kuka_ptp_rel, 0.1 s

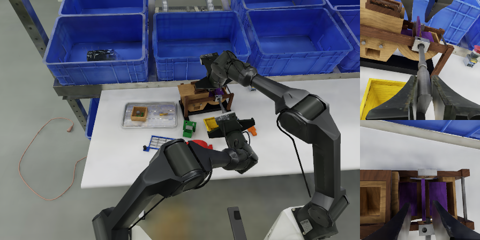R joints 30 121 -112 -22 61 31, 484 -77 150, 50 -8 -86, 11 -98 15, 22. L joints -71 128 -82 -88 -62 33, 353 -99 119, 96 -5 -27, 4 -95 30, 15. Camera -137 126 733, 62 -7 -78, -11 -99 0

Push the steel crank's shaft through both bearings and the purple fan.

R: GRIP(22.1)
L: PTP_REL {A1 0.20, A2 -0.11, A3 -0.03, A4 -0.25, A5 0.62, A6 -0.99}
L: GRIP(9.8)
